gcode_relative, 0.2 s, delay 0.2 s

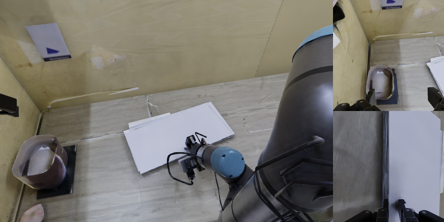R 419 -147 40, 61 14 -78, 76 18 63, 19. L 379 327 429, 48 -3 -87, -4 -100 1, 88. Camera 3 6 787, 65 -11 -75, -20 -98 -3

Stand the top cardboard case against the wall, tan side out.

T1 G91 G1 X1.3 Y0.3 Z11.7 A0.0 B0.0 C0.0 S0.0
